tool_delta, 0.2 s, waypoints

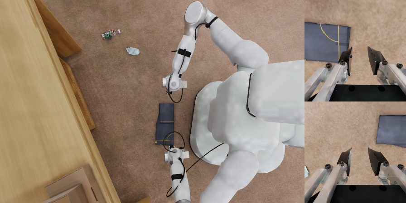R 113 1219 303, 0 100 10, 0 10 -100, 31. L 137 1310 -128, 1 100 -1, 3 -1 -100, 31. Camera 1441, 0 98 18, 100 0 0

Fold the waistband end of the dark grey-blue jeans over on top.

R494444473497500502501 L499466531500500502501
